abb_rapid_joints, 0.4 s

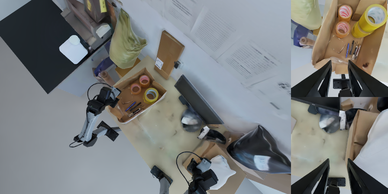R joints -13 77 99 -85 -7 -12, 274 -349 306, 48 2 -88, 3 -100 -1, 44. L joints 13 78 98 -83 6 11, 281 358 295, 45 0 -89, 2 -100 1, 41. Camera 265 62 1235, 16 13 -98, 61 -79 0
T_ROB_R: MoveAbsJ [-12.6,76.8,99.1,-84.6,-7.0,-12.2], vmax, fine, tool0;
T_ROB_R: g_MoveTo 43.5;
T_ROB_L: MoveAbsJ [12.8,78.4,98.3,-83.4,5.7,10.5], vmax, fine, tool0;
T_ROB_L: g_MoveTo 40.9;

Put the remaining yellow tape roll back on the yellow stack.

T_ROB_R: g_MoveTo 44.3;
T_ROB_L: MoveAbsJ [12.8,77.9,98.2,-85.2,5.2,10.7], vmax, fine, tool0;
T_ROB_L: g_MoveTo 41.2;
